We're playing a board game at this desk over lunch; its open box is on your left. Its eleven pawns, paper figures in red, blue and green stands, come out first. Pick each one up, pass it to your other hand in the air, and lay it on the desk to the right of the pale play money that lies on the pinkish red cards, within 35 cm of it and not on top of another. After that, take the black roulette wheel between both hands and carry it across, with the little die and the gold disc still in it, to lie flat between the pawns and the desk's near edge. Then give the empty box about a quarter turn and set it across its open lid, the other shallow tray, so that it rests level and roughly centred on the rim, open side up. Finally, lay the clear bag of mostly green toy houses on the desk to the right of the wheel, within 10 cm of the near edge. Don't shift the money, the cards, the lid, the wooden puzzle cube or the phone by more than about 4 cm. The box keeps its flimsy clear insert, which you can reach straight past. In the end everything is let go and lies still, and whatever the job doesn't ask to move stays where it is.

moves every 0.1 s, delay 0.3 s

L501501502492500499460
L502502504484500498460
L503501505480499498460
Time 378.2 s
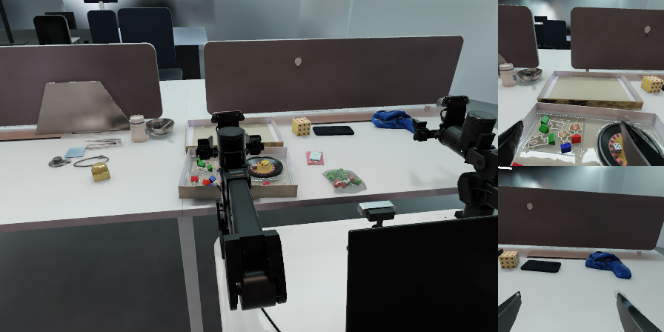C528 R632590494486498599599495514088 L486595470488501599599499512088

L502502505479499498479
L501504505479498498492
L502503505479498498500
L502504505479498498500
L502503505479498498500
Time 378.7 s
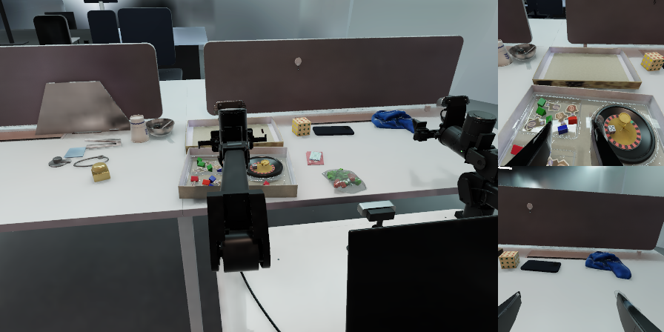C528 R632590494486498599599495514088 L489596473490531595599499511035

L502503505479499498500
L502503504479499498500
L503503503479499498500
L504503503479499498500
L501502501487499499500
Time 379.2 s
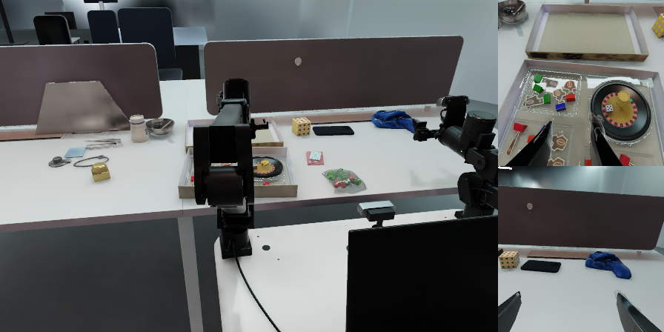C528 R632590494486498599599495514088 L490597476491562578599500512035

L500501500487498499500
L501501501483499498500
L502501502479499498500
L503502499478499498500
L502502497486499499500
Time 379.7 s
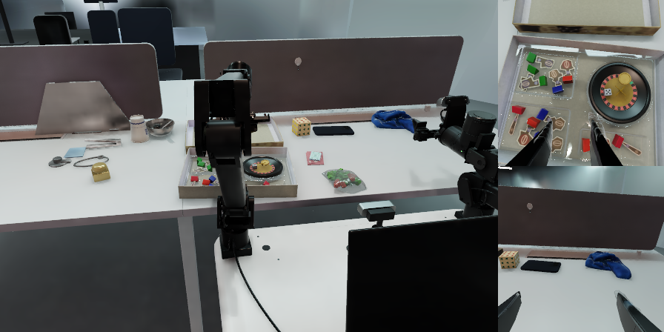C528 R632590494486498599599495514088 L492597479492581558599500513035

L501501495494500499500
L500499497
L499498499
L499498499
L500498499
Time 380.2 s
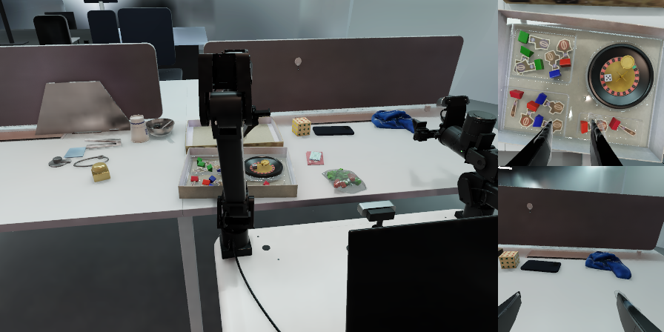C528 R632590494486498599599495514088 L492598479494591542599501513035

hold
hold
hold
hold
R493503501493499505460 L494510505494496499500
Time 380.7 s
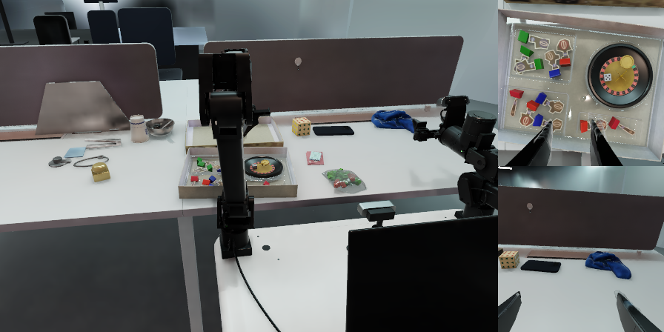C528 R632590494486498599599495514088 L492598479494591541599500513035

R486505502487497509460 L488521510488492497500
R482505502485498512460 L484531512485490496500
R482505502486499512469 L484532513486490495500
R486504502489500509481 L488525511489492496500
R488503502490500509493 L490521509490493496500
R488503502491499509500 L491519508491494496500
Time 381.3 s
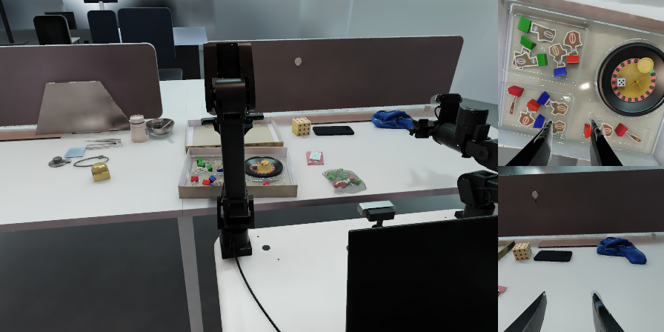C528 R625593495480514597598509519032 L487607484493597525597500524035

R488502502491499508500 L491519506491494496500
R490501502493500507500 L493515504492495497500
R491500502494500506500 L495512503493495498500
R492500501494500506500 L497510502493496498500
R492499501495500506500 L497508501494496498500
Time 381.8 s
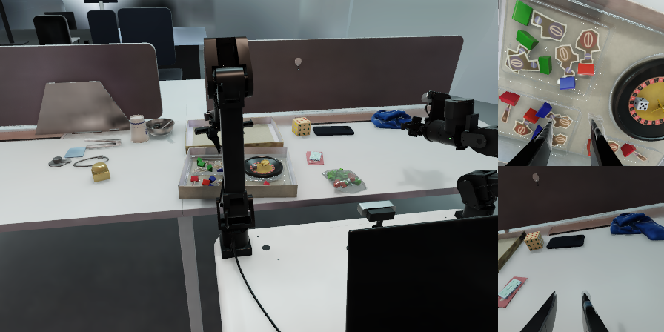C528 R619595496476526593596522518025 L482616488496599511594500533035

R493500501495500505500 L497508500494496498500
R494500501496500504500 L497508500494496498500
R494499501496499504500 L498508500494496498500
R494499501496499504500 L498506500495497498500
R495498501498500503500 L499504499497498498500
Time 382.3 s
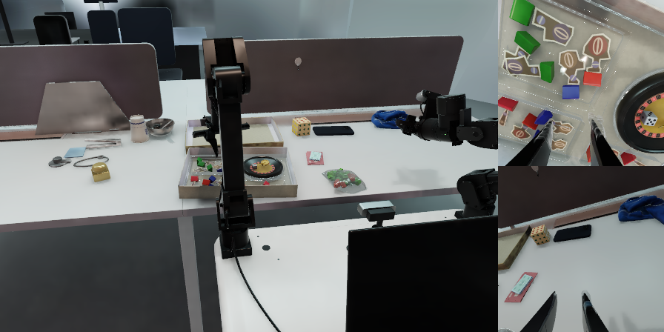C528 R615597496473533591594530517025 L480620490498600502592501538035

R498498500 L500502498
R500497501 L501501497
R501497501 L501501497
R501497501 L501501497
R501497501 L501501497
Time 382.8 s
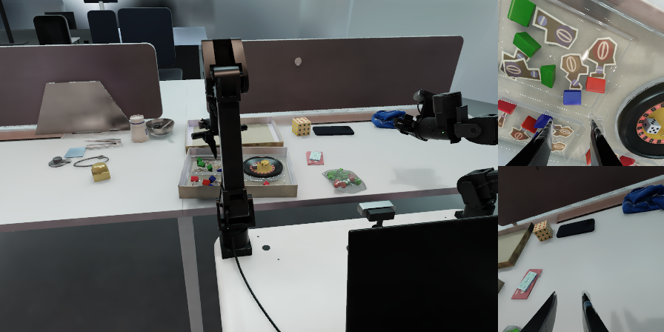C528 R613598496472536589593533517025 L479621491499600499592501540035

R501497501 L500501498
R500497501 L500501498
R500498501
hold
hold
hold
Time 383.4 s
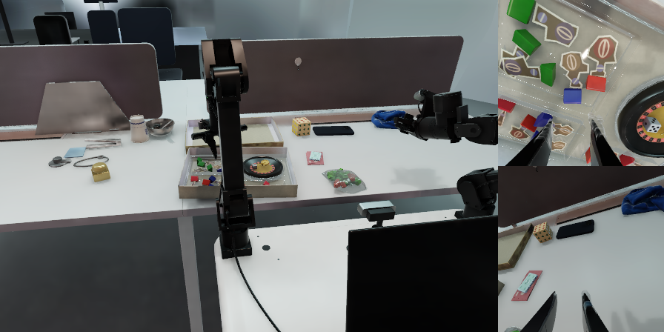C528 R614597497472535589593533516025 L480621490500600498591501541035

hold
L499514500
L498527501
L497529503
L497523504501501500500
L498514504
L499509503
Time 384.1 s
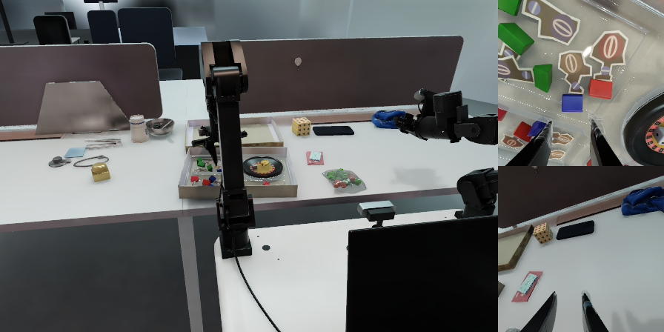C528 R614597497472535590593533516025 L479629489500600497591501541035

L499505503
L500503502
L500502501501501501474
L500501501501501500474
L499500502501501500486
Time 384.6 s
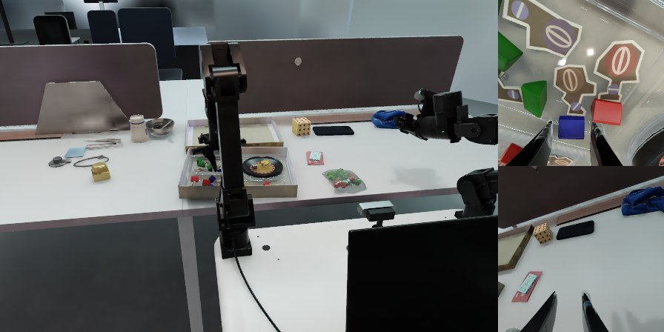C528 R614597497472535590593533516025 L479633490500600497591501541035

L499499502501501500490
L500499502501501501490
L499500502501501501490
L499486502
L499472501
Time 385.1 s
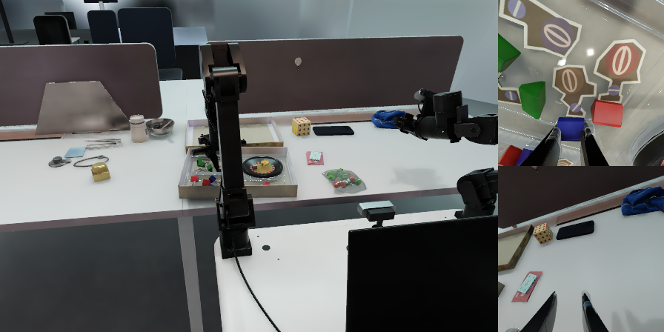C528 R614597497472535590593533516025 L479633490501600497591501541020

R491502500494498504500 L510464500500504497490
R483504501489497508500 L521467497498509493490
R482505500489497508500 L523476496498510493490
R482507499488498508500 L528483497498510493490
R481507500487498509500 L534487498498510492490
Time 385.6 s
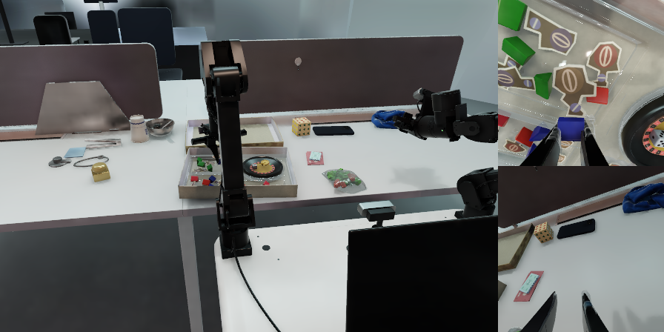C528 R611597497470539587591538515025 L481622491503600499593498536020

R482506500488498509500 L534489499499509492490
R482506499488497509500 L535492498499509492490
R481506499487497509500 L537493499499510492490
R481506499487497508500 L535494499499510492490
R482507499487497508500 L535496499498510492490
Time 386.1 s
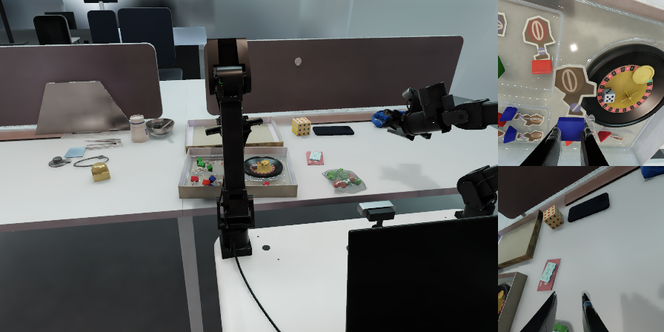C528 R603600498461549578585552509025 L495616491513599497597488522020

R481507499487497509500 L537497499498510492490
R482507498488497508500 L535497499498509492490
R482506499487498509500 L535497499499509492490
R481506500487498509500 L537498499499510492490
R483506499488498508500 L536498499499510492490
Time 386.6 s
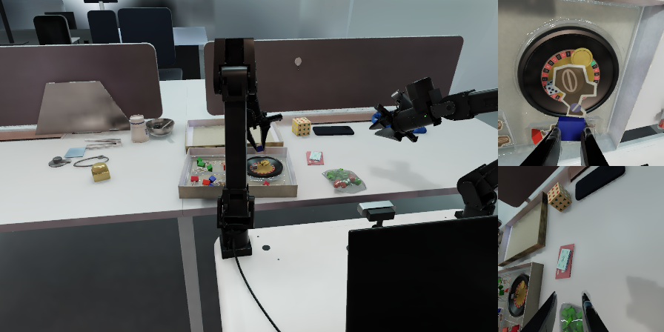C528 R594603499451557566576564502025 L512614492524597494597476506020

R482506499488497508500 L536498499499510492490
R480505500487497509500 L537498500499510492490
R482504500488497509500 L535499499498510492490
R482504500488498509500 L535499499498510492490
R480504500487497510500 L537499498498510492490
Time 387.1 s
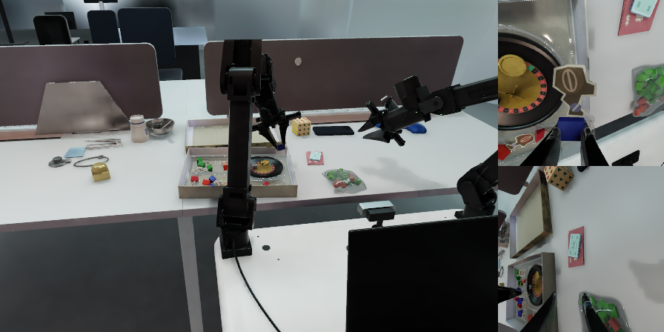C528 R585607500441562552568573490025 L528614493534593489593465491020

R481504500488497509500 L536499498499510492490
R483504500489497509500 L532499498498509492490
R486503500490498508500 L528499499499508493490
R488503499491498507500 L525499498498508494490
R489502499492498506500 L521499497499507494490
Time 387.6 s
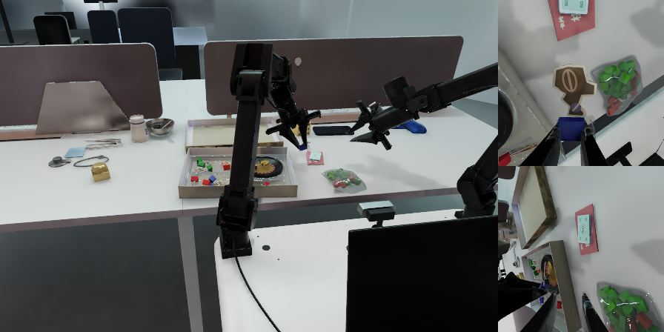C528 R577610500431561538558579478025 L544614494542589483586455477020

R491502499492498506500 L516499497498506495490
R493501499493498506500 L514499498499506495490
R495501499494498505500 L512499498499505495490
R495500499495498504500 L511499497498505496490
R495500499495498504500 L510499498498504496490
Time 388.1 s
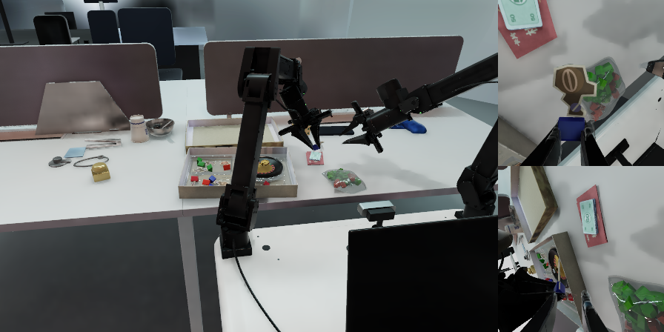C528 R573612501425559529551580469025 L552614494546586478580449469020

R495501498495498504500 L510499497498504496490
R495501498495499504500 L510499497499504496490
R497500498497499502500 L508498497499503497490
R498499499 L505499497
L502499497
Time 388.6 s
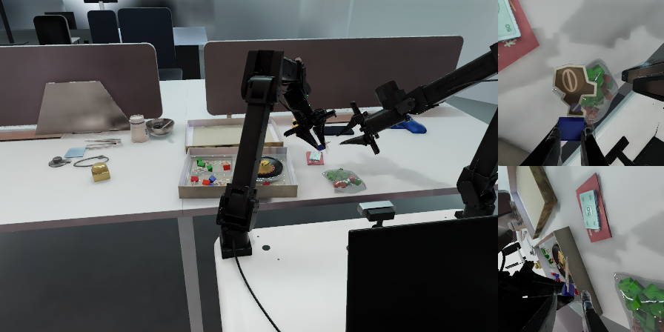C528 R571613501421557524547581463025 L556615494549583475575445464020

R500501498 L502499497
R500500497 L502499497
R500500497 L502499497
R500501497 L501499498
hold
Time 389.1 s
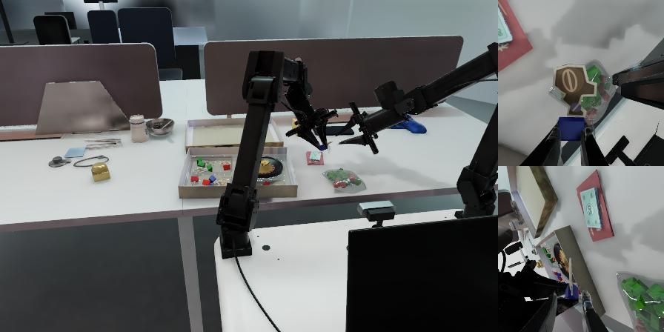C528 R570612501421556524546581463025 L557615494549583474574444463020

hold
hold
hold
R490507504499500500500
R480515508498501501500
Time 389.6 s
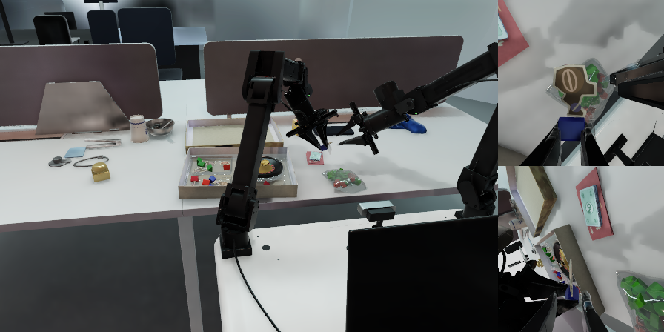C528 R570612501420556523546581463025 L557614494550582473574443464020

R480514509
R485508509
R491501509
R495501506
R498500505501501500475
R499500504501501500475
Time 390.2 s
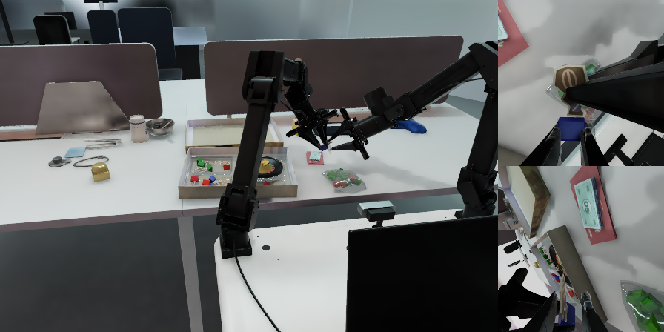C528 R564618502420556521546580461025 L557614494550582473574443464020

R500499504501501500488
R500500503
R500500503
R500500503
R500500503 L500499500500500500515
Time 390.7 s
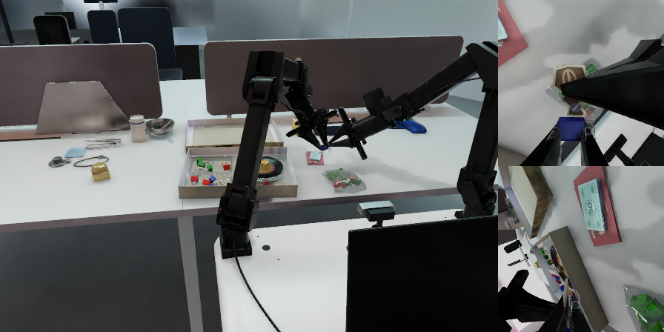C528 R563618503420556521546580462005 L557614494550582473574443464020

R500500502 L500499500500500500515
L494489503500500500511
L487479506
R507499502501497496496 L476482503501500503500
R514499504501494492496 L468492496501499505500
R523501504500492489496 L464498492502499507500
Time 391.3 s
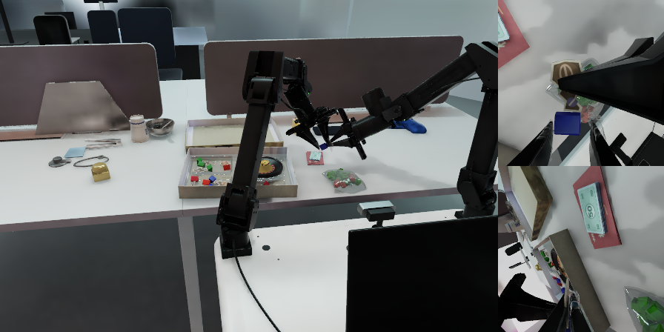C528 R563618503420556523545580461005 L556610495550582474574443463034

R527503502499491488496 L463498493503499507500
R528503501499491488496 L463501493503499507500
R528503501499490488496 L463502492503499508500
R528503500499490489496 L463502492504499508500
R528504500499490489496 L463503492504499507500
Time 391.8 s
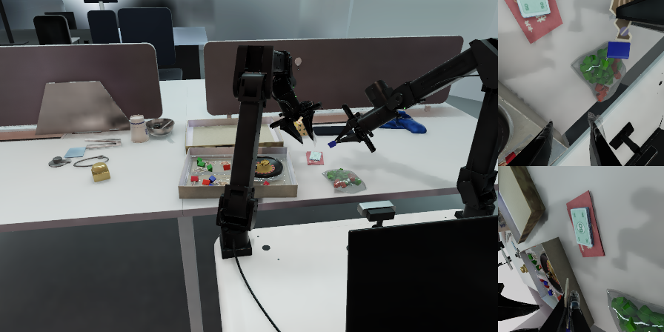C528 R573617508428567518560573466005 L541609492544586476579450464034

R527503500499490489496 L463504493504499507500
R528503501499491488496 L463504493504499507500
R529504502499491488496 L464504492504499508500
R530504502498491488496 L464504492504499508500
R530504501498491488496 L464504492504499508500
